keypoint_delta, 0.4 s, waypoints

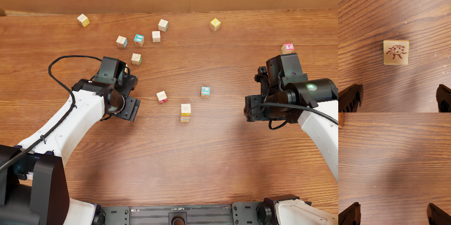R 253 638 224, 0 97 24, 100 -1 4, 63. L -141 714 262, 8 97 23, 95 0 -32, 65. Camera 790, 0 95 32, 100 0 0

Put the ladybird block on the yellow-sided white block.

R500498500496501500505501500 L504511522497500501506501500
